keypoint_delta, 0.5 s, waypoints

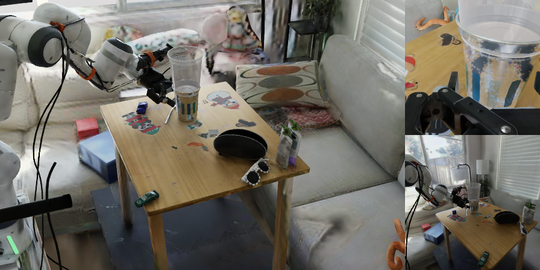R -71 813 1434, 78 28 -55, -57 -2 -82, 88. Camera 875, 0 56 83, 100 0 0

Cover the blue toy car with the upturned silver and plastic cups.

R513508485504501509501505500
